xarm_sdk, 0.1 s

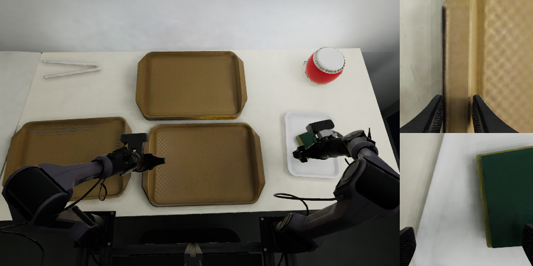R 274 -414 65, 20 19 -96, 29 -95 -13, 94. L 221 165 38, 26 -8 -96, 7 -99 10, 27. Camera -12 -13 942, 36 -1 -93, 3 -100 2
right.set_servo_cartesian([274.2, -413.6, 65.3, -172.4, -14.4, 15.3])
right.set_gripper_position(802)
left.set_servo_cartesian([220.6, 165.1, 38.5, 173.9, -14.8, 5.5])
left.set_gripper_position(230)

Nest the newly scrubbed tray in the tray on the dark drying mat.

right.set_servo_cartesian([267.2, -371.5, 70.2, -167.8, -14.8, 10.6])
right.set_gripper_position(805)
left.set_servo_cartesian([218.7, 165.9, 36.5, 174.2, -14.3, 5.4])
left.set_gripper_position(0)
